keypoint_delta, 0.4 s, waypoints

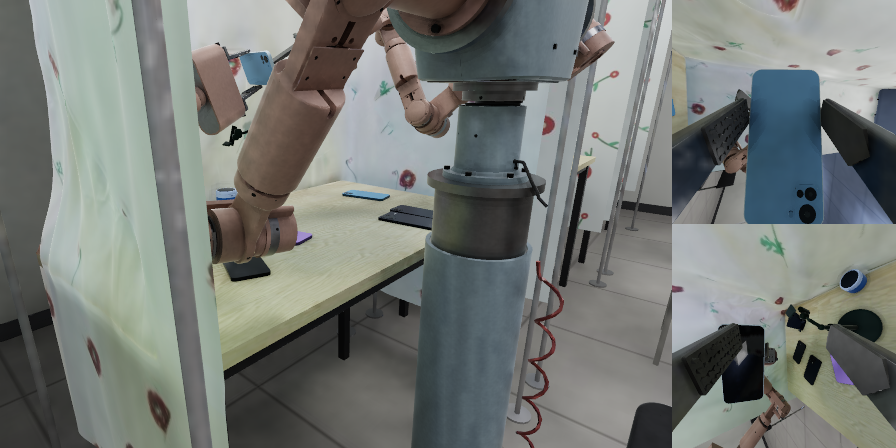R -129 -37 1065, -81 50 -30, 38 85 37, 82. L -192 -48 964, 37 -29 88, -25 -95 -21, 69. Camera 315, 0 30 95, 100 0 0

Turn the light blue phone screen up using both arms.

R502490433525451458497463421 L499497500512539509490461492
